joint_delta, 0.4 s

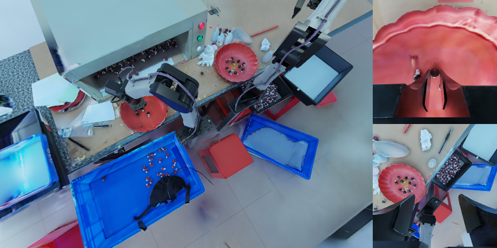R joints -65 85 110 -87 -6 -10, 127 -416 316, 28 -38 -88, -80 -60 0, 87. L joints 40 98 57 -35 13 40, 251 362 32, 33 -1 -95, -3 -100 0, 17. Camera -130 302 798, 22 -13 -97, -50 -86 0

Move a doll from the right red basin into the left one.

L500497501491500498514
